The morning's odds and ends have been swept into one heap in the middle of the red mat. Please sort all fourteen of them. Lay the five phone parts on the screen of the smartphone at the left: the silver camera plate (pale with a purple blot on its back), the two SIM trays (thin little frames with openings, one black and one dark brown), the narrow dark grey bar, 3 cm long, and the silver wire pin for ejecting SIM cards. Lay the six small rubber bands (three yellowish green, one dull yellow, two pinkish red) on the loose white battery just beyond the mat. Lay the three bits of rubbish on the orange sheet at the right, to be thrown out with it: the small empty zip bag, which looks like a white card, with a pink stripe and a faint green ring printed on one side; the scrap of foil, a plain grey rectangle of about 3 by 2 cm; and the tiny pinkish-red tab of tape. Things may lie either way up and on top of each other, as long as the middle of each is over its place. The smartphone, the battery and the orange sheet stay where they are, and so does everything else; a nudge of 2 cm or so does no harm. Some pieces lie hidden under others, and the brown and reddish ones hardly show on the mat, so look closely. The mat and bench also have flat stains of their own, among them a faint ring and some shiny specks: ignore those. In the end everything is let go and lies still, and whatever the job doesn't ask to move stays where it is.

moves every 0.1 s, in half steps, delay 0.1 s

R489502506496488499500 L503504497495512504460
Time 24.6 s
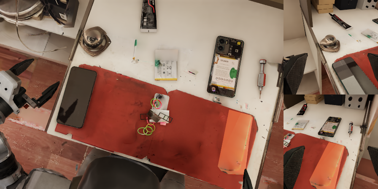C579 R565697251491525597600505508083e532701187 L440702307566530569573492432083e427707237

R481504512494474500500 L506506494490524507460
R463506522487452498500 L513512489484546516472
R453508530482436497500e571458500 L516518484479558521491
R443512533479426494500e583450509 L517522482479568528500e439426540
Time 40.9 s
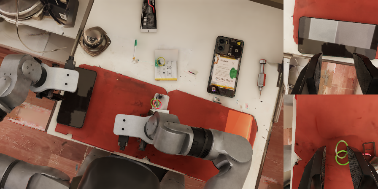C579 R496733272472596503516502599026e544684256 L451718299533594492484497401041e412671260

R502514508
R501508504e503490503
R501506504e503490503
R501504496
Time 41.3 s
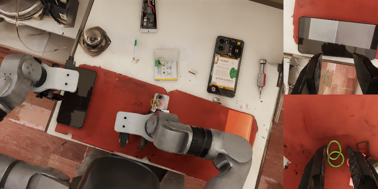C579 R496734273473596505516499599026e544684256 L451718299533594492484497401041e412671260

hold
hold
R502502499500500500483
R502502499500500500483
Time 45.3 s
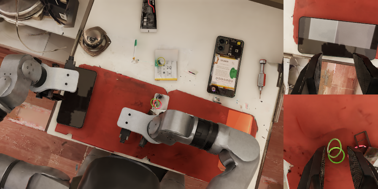C579 R498734274475596510534499594027e546679257 L451718299533594492484497401041e412671260

hold
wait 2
R499502498500498500481
R499502498500498500481
R503502501502500499490
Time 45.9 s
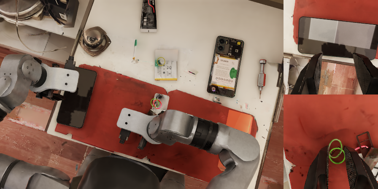C579 R498734273474596508533501594014e546679257 L451718299533594492484497401041e412671260

R504502505
R504500505
R504502507
R504502507
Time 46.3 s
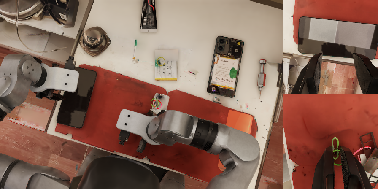C579 R497734272474596507533502595008e546679257 L451718299533594492484497401041e412671260

R504492507
R504482507
R510468505
R511456503e512452505
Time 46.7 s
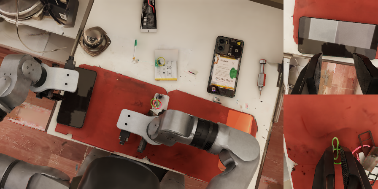C579 R498733272475596508533501594008e546678257 L451718299533594492484497401041e412671260

R511460503e514448504
R506472498
R500488494
R500492500
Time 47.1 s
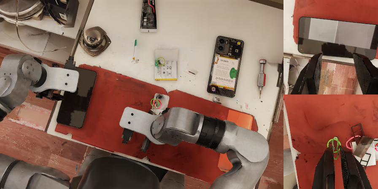C579 R500728272475597508533501594008e548672257 L451718299533594492484497401041e412671260

R499494504
R500494506
R500494506
R500494506
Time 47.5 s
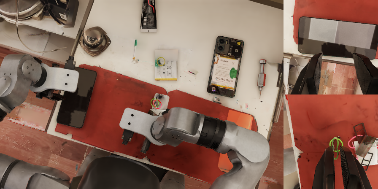C579 R500728272475596508533501594008e548671257 L451718299533594492484497401041e412671260

R500496506
R501496504
R501498504
hold
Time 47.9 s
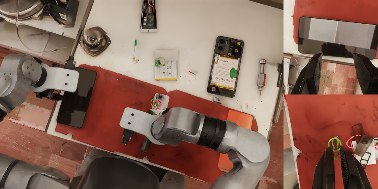C579 R500727272475596509533500594008e548671257 L451718299533594492484497401041e412671260

hold
hold
R507500523501502502500
R517500545503504503500
R532500588507510508500
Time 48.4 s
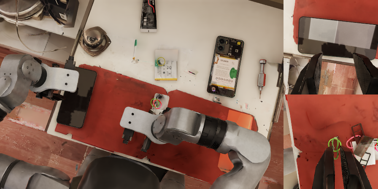C579 R500727274474596508533502594008e549671257 L451718299533594492484497401041e412671260

R543500616508514512500
R554502636511516513500
R557502639511516513500
R560502641510516512500
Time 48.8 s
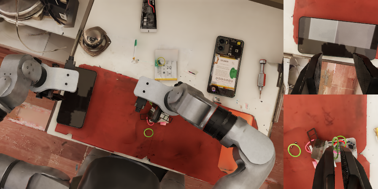C579 R506727293466593514541502591008e549669257 L451718299533594492484497401041e412671260

R562502640510516512500
R557512614509514508500
R557520587509512503500
R544526547506508498500
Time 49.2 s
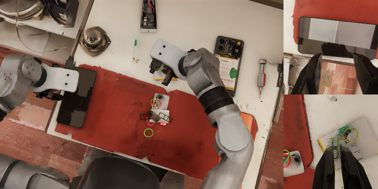C579 R512728315459589520548502588008e539671262 L451718299533594492484497401041e412671260

R536530520503506495500
R530518507502504493500
R522508503500502494500
R517502501
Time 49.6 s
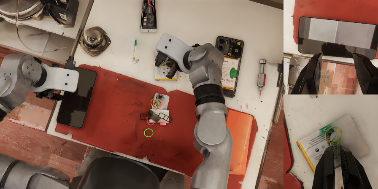C579 R515732319458588523550501587008e531676265 L451718299533594492484497401041e412671260

R515502501e506500498
R513502500e510500499
R509502501e512498498
R508502499e514498498
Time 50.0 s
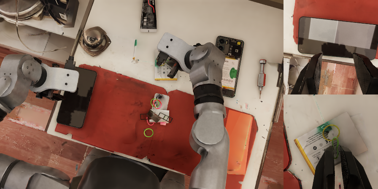C579 R516732319459588523550500587008e530676265 L451718299533594492484497401041e412671260

R506500498e514498498
Re514498498
Re512498498
hold
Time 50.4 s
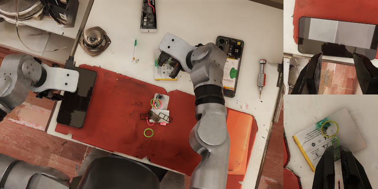C579 R517732319460589523550500586008e530676265 L451718299533594492484497401041e412671260

hold
hold
hold
hold
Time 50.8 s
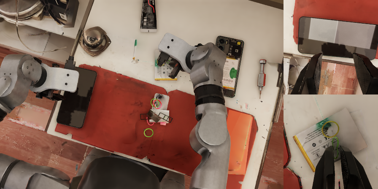C579 R517732319460589523550500587008e531676264 L451718299533594492484497401041e412671260

hold
R500498500502500499528
R501496502502500499528
R496476493500492500515
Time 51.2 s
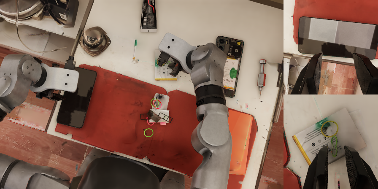C579 R517732319461589523550500586027e532676264 L451718299533594492484497401041e412671260

R489460485497482499500
R481464462496454495500
R468482441495430491500
R469496430498416488500
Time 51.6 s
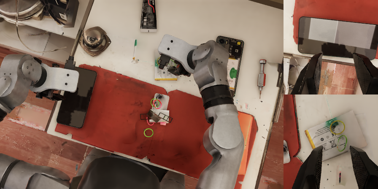C579 R516727315459590516536500593034e537673263 L451718299533594492484497401041e412671260

R471500428500412487500
R470502426501412489500
R472502427501412489500
R472502427503412489500
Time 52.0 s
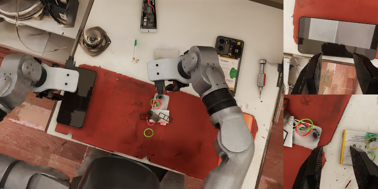C579 R511727302463593494486500599034e542672261 L451718299533594492484497401041e412671260

R475500428505412490500
R477498434508418491500
R478498438508422493500
R480498452506440494500
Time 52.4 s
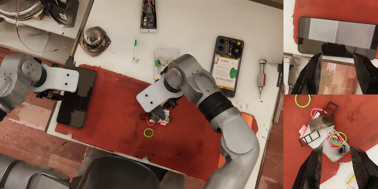C579 R507728289475595481439500579034e543671261 L451718299533594492484497401041e412671260

R487496464505454496500
R493496483502476499500
R494496494501488502500
R496496501
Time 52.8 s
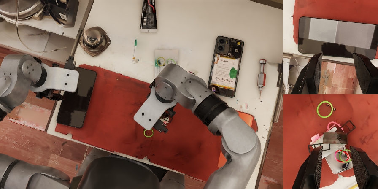C579 R506728283483596477421500562034e544670261 L451718299533594492484497401041e412671260

R496496501
R497496503
R496496501
R496496501
R497496503
hold
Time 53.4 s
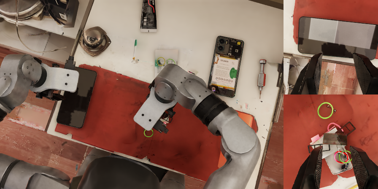C579 R505728283482596477421500561034e543670261 L451718299533594492484497401041e412671260

hold
hold
hold
R496514493500502500511
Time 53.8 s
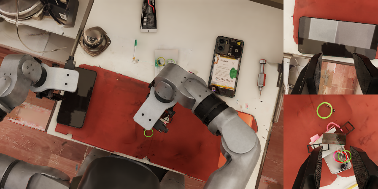C579 R505728283482596477421500561034e543670261 L451718299533594492484497401041e412671260

R494528487500502500511
R496534487500502500505
R499532492
R499522496
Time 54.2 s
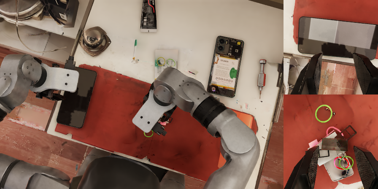C579 R504731282481596478421499562045e544672260 L451718299533594492484497401040e412671260

R502516499
R504510499
R501508497e497494503
R501506496e497492503
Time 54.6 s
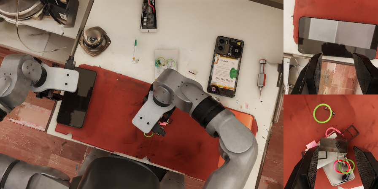C579 R504733282482596479421499561045e543673261 L451718299533594492484497401040e412671260

R501504496
R498504494
R499502496
hold
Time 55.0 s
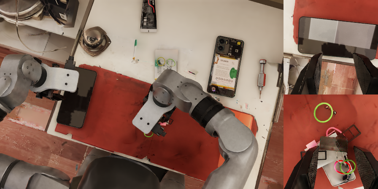C579 R504733282482596478421499561045e543672261 L451718299533594492484497401040e412671260

hold
hold
hold
R501500502501500497486
